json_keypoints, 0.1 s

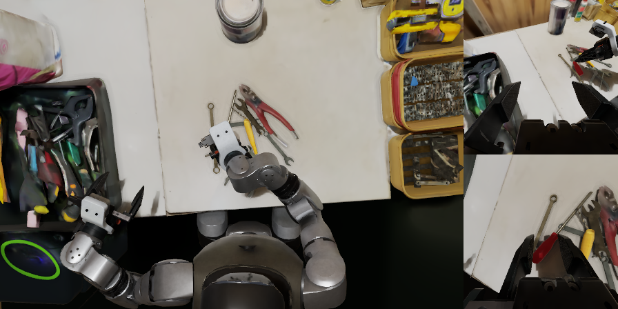R 254 75 61, 42 38 -83, 44 -88 -18, 37. L 163 279 181, 75 -31 -59, -37 -93 3, 82. Camera 292 -7 874, -9 6 -99, 0 -100 -6
{"right": {"points": [204.4, 30.1, 160.6, 241.9, 100.2, 66.4, 266.8, 50.3, 56.2]}, "left": {"points": [72.9, 315.7, 251.3, 143.8, 231.0, 182.0, 181.3, 326.1, 179.4]}}

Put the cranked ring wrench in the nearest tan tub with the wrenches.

{"right": {"points": [200.7, 44.9, 159.1, 239.3, 112.0, 63.2, 265.2, 62.7, 55.5]}}
